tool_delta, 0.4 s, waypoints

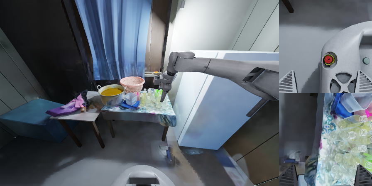R 181 361 583, -7 92 39, -1 -39 92, 119. L -230 795 65, 1 94 35, 100 0 -1, 119. Base. Head 0 30. Camera 673, 0 50 86, 100 0 0

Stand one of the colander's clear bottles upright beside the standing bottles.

R500500500500500500500 L500500500501501501500 B520504503
